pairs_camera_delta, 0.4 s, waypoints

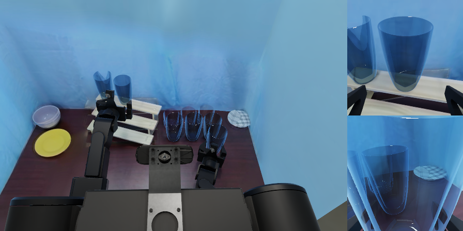R 174 117 994, 31 -69 65, 95 26 -18, 63. L -230 -58 992, 11 -57 81, 99 11 -6, 94. Camera 908, 2 -66 -75

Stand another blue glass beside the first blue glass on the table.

R: position x=+5 y=+10 z=+4 rotation rx=-1.2 ry=+0.8 rz=+0.1 grip=-41 | L: position x=+0 y=-1 z=-1 rotation rx=+0.3 ry=+0.1 rz=-0.2 grip=+1
